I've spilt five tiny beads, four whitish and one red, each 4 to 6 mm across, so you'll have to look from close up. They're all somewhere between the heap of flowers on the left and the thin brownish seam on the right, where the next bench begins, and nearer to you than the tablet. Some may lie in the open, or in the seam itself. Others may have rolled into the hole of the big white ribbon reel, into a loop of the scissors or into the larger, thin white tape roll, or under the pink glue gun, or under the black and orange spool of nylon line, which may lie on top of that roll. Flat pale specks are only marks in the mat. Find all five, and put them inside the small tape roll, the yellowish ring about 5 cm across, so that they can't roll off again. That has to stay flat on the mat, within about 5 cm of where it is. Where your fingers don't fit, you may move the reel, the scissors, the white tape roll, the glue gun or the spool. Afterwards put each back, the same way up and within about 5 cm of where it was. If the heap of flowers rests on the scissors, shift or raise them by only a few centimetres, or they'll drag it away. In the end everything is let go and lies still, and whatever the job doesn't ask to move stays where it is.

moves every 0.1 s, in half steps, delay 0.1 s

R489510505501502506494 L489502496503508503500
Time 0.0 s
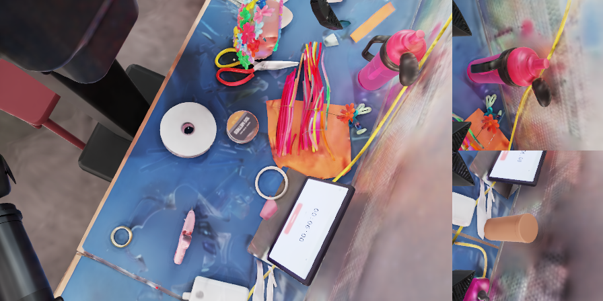C580 R493674180581559497495503400103e402628258 L579672354563559449435503424103e455626399

R481520511502506514493 L480504494505516506500
R467534519502508523482 L468506492509524509491e521474567
R460542527502510528484e452478500 L458508490511530510491e528466577
R455548531503512531476e448474493 L452510491518534510486
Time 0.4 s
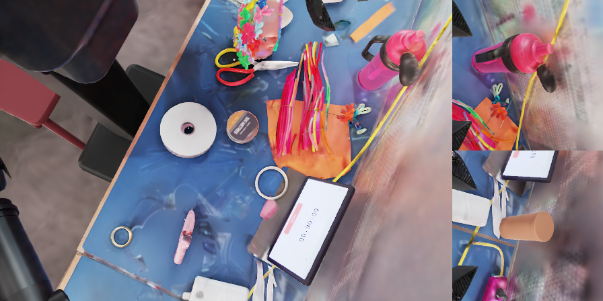C580 R488679182573568494489503401092e399627259 L574673352553564444426502433100e458623406

R449550534504508533482 L450510487516534510490
R453548532506510532476 L452508486515536509489
R454548529506510532483 L456510489517534508493
R459544530505510531476e488490477 L454510490517534508490
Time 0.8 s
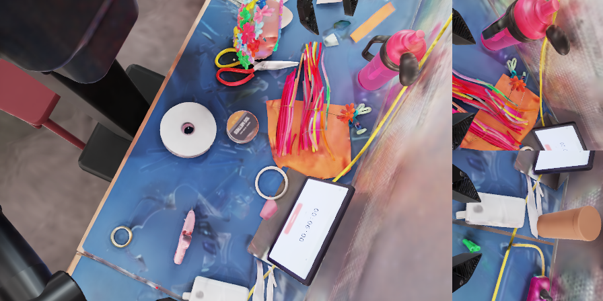C580 R478690188553584491479502402065e393624258 L564675350534573440412502453086e464617418

R456546529507510530483e491490471 L452508486516536506492
R454546529508508532476 L453510488518534505489
R456546529508510532483 L453510488518534505492
R460546527509510531474 L453508488517536503489
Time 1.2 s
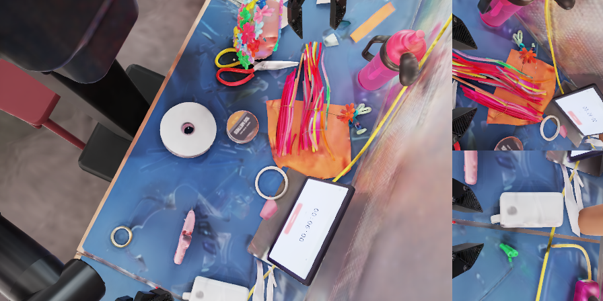C580 R467699194532595492470501404039e393623253 L554677347516581444403502476074e473611425

R459548525509510531481 L456508489517536503492
R462548522509510529487 L454510490518536501489
R466548522510510526495 L457510493517536499492
R476538515507508521500 L453512493515536500488
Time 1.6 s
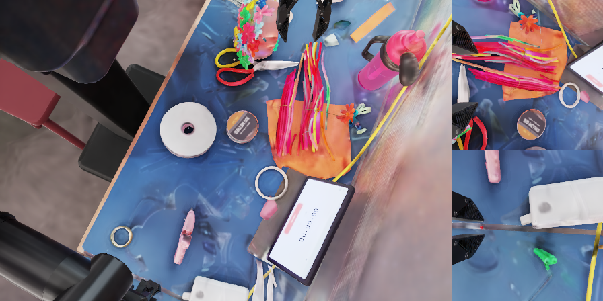C580 R458710199510599497462501407017e398624248 L545679345501588452400501501062e483605431

R484526509505504515500 L456512496517536499491
R493512503501502508500 L454514496516536497489
L459514497515536495492
R503502503 L453516499514536496489
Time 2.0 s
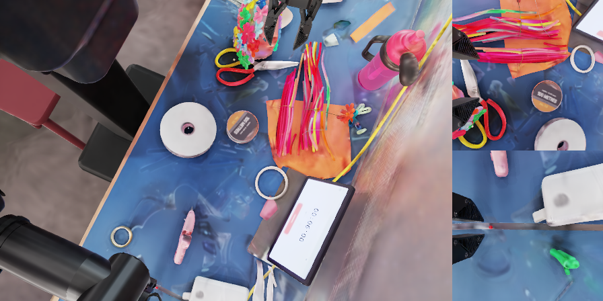C580 R455714200500600499460500409017e403626246 L535683345491593464403501526050e492600433

L456514500514536496492
L455518503513536494489
L459518501512536492492
L455520507512536492488
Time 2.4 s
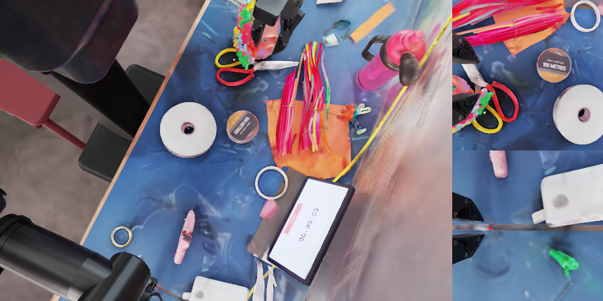C580 R455714201500600500460500409017e403626246 L526687346487596477413500550038e499597433

L457522506510536493492
L456524509510536493488
Re508506512 L458524508507534492492
Re508508514 L457526511507534492488
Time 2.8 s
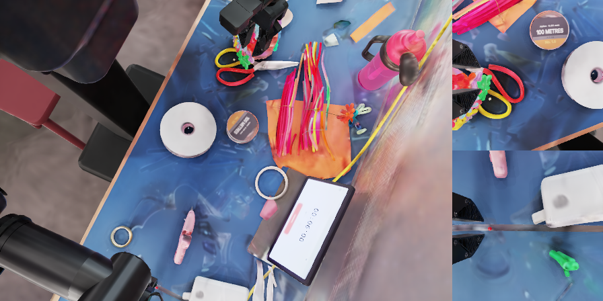C580 R455714200500600499459499409017e403626246 L517691347488598487430501571026e501598431

R502504505 L456528513509536491491
L459530512509534491490
L467528508506530493494
L479520507502520495500
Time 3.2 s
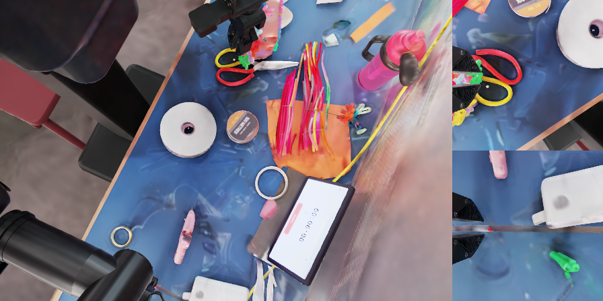C580 R455714201500600500459500409017e404627248 L509697350493600496450500586014e501600430

L490518507502516495500
L493520510504516494500
Re508508514 L493520510503514497500
Re509508516 L494516505501512497500
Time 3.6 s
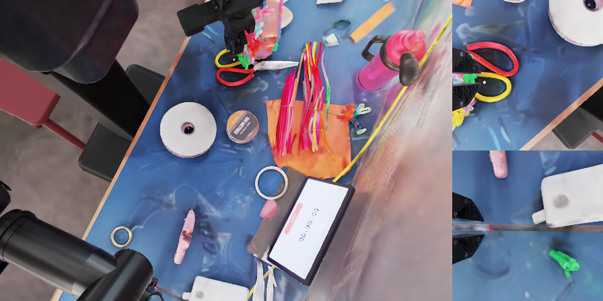C580 R455714200500600499460499409017e404627248 L507701351497600498461500592012e500601430

R501502506 L500512504500510496500
L497512503501508497500
R498498496 L498512505503508497500
L500512504501510497500
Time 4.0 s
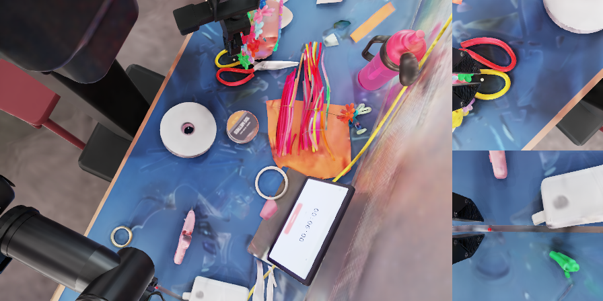C580 R455714201500600500459500409017e405628250 L506703353499600499468500595012e500601430

L499510503501508497500
Re508506514 L502506504
Re508506512
R502502504
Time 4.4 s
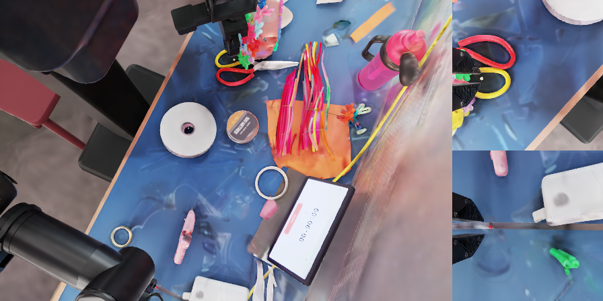C580 R455714201500600500460500409017e405628251 L506705353501600500472500596012e500602430

hold
R501498497
hold
hold
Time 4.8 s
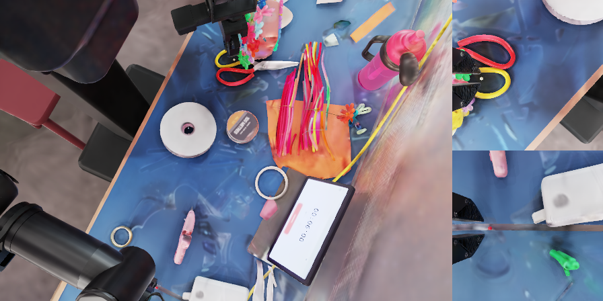C580 R455714201500600500459500409017e406628251 L506705353501600500472500596012e500602429

hold
hold
hold
R504500498
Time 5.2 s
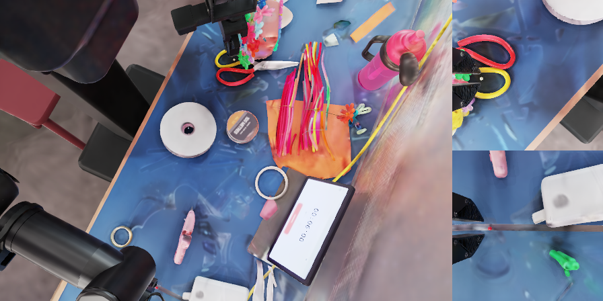C580 R455714201500600500459500409017e406628251 L506705353501600500472500596012e500602429

R508502494
R512502492
R512502492
R512502492
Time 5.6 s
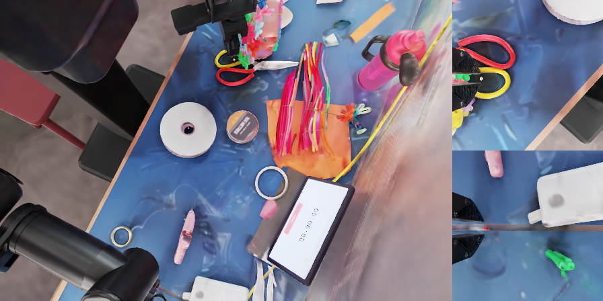C580 R456715200500600500459500409017e408629251 L506705353501600500472500596012e500602429

R508502494
R503506497e515508513
R499510498e515508519
R501510506
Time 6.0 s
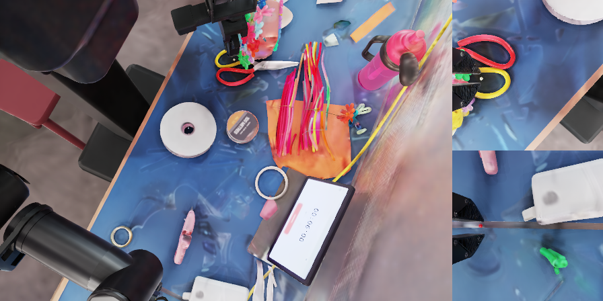C580 R458716199500600499460499408017e410630251 L506705353501600500472500596012e500602429

R500504500
R501504497
R499506498
R500506500
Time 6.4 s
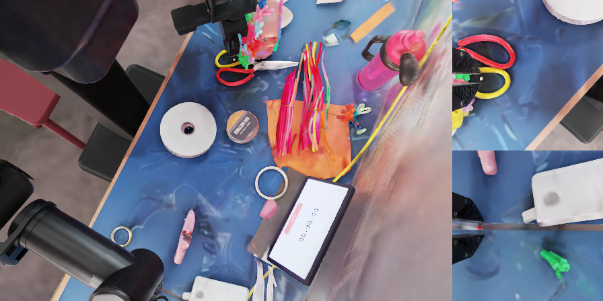C580 R458717199500600500460500409017e411630253 L506705353501600500472500596012e500602429

R501506502
R501506502
R500506500e509504511
R500506500e510506513
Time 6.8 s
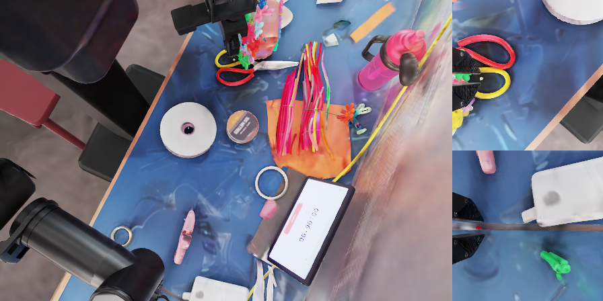C580 R458718199500600499460500408017e412631253 L506705353501600500472500596012e500602429

R501506502
R500504500
R499504498
R500506500
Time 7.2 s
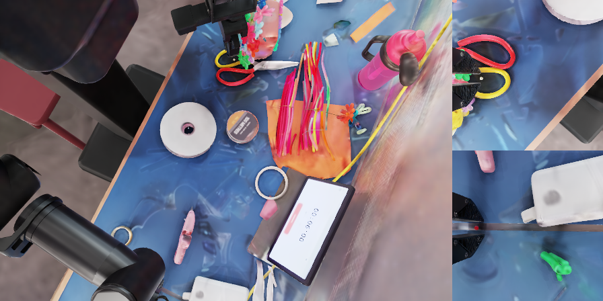C580 R458719199500600500460500409017e413631255 L506705353501600500472500596012e500602429

R500506500
R501506502
R501506502
R500500500
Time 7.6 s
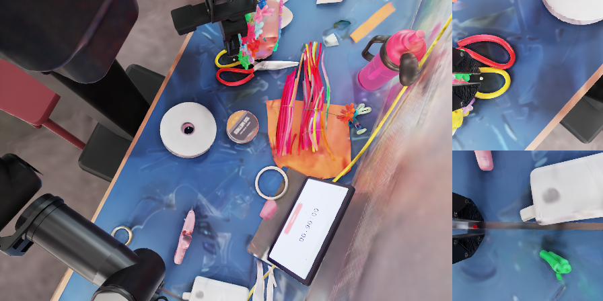C580 R458720199500600499459499409016e413631255 L506705353501600500472500596012e500602429

R500500500
hold
hold
hold
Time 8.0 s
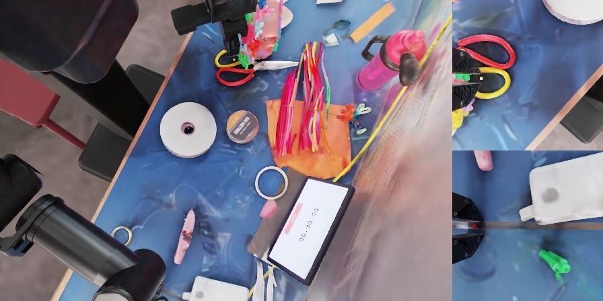C580 R458720199500600499459500409016e413631255 L506705353501600500472500596012e500602429

L500506500
L500512500
L500510500
L499510498
L499512498
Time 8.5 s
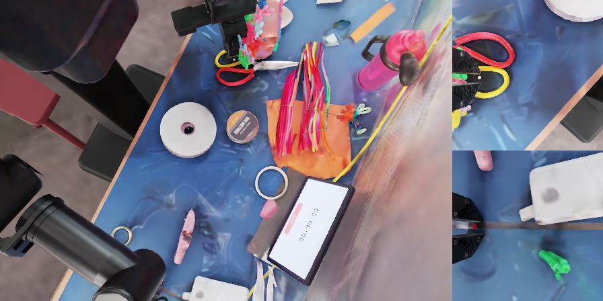C580 R458720199500600500459500409016e413631255 L506707353501600500472500596012e499602429

L497512499
L500512500
L502514499
L502512499
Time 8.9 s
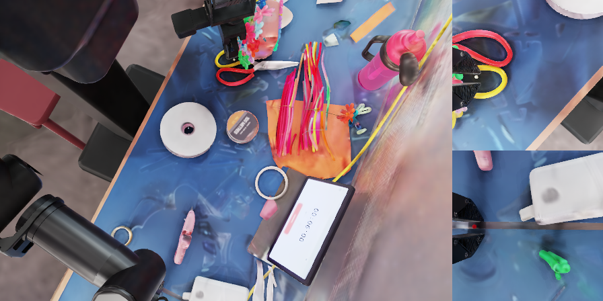C580 R458720199500600500459500409016e413631255 L505710354500600500472500596012e499604428

L501512497
L501514497
L501512497
L504510498
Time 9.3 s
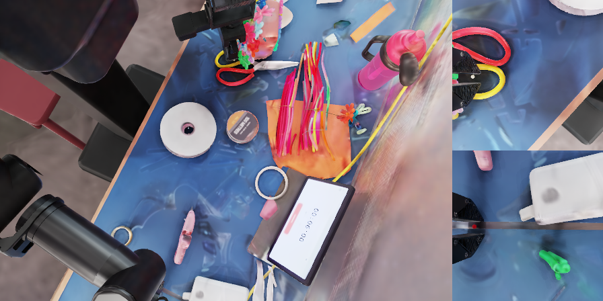C580 R458720199500600500459500409016e413631255 L505712354500600500472500596012e498605428

L501512497
L501510497
L501506497
L504502498
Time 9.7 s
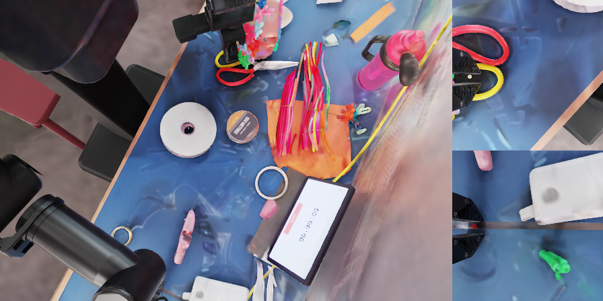C580 R458720199500600500459500409016e413631255 L505714354500600500472500596012e497606427

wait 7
L503502501
L505506502
L505510502
L503512501
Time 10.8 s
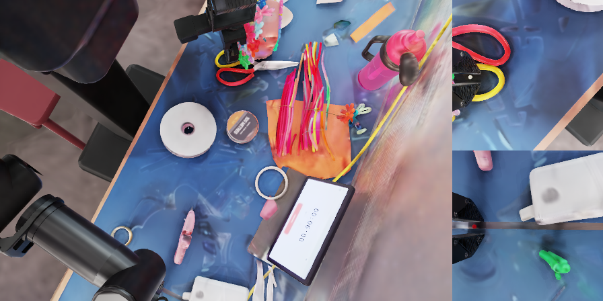C580 R458720199500600500459500409016e413631255 L506715354501600500472500596012e498606427

L501512497
L499512498
L499510498
L499508498
